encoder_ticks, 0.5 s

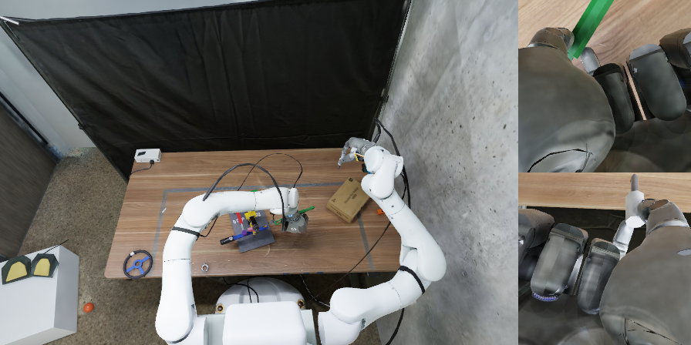R joints 13 -73 -36 -118 -13 -56 74, 578 -327 477, 5 26 -96, -86 50 10, 12, tips -38 -153 229, -37 -174 230, -13 -144 130, 6 -146 130, 25 -150 123. L joints -48 3 103 -90 117 -53 42, 481 -157 205, 71 -31 -64, -71 -32 -63, 13, tips -33 151 232, -34 172 232, -12 143 138, 9 144 134, 28 149 125. Camera -86 2 1391, 56 -1 -83, -4 -100 -2
2200,1222,1635,709,1896,1412,2889,12,-38,-153,229,-37,-174,230,-13,-144,130,6,-146,130,25,-150,123,1498,2083,3219,1024,3378,1449,2526,13,-33,151,232,-34,172,232,-12,143,138,9,144,134,28,149,125

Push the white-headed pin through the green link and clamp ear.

2243,1206,1589,708,1935,1391,2866,0,-38,-153,229,-37,-174,230,-13,-144,130,6,-146,130,25,-150,123,1503,2068,3230,1039,3391,1461,2534,0,-33,151,233,-34,172,232,-12,143,138,9,144,134,28,149,125
